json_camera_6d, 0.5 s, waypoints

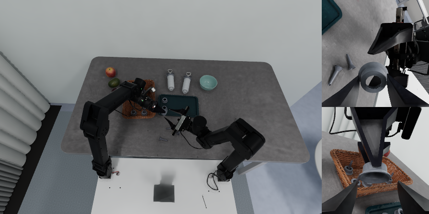R 40 38 922, -82 -45 35, 50 -86 5, 48. L 7 24 915, 85 46 27, 26 9 -96, 31. Camera 953, 1 -54 -84
{"right": {"position": [0.040, 0.038, 0.922], "rotation": [-0.285, -0.216, -0.934, 0.500, -0.865, 0.048], "gripper": 0.048}, "left": {"position": [0.007, 0.024, 0.915], "rotation": [0.464, -0.885, 0.039, 0.255, 0.092, -0.962], "gripper": 0.031}}

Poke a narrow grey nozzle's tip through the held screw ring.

{"right": {"position": [0.065, 0.067, 0.950], "rotation": [-0.698, -0.372, -0.612, 0.337, -0.924, 0.178], "gripper": 0.048}, "left": {"position": [-0.062, 0.025, 0.893], "rotation": [0.730, -0.538, -0.422, 0.102, 0.696, -0.711], "gripper": 0.000}}
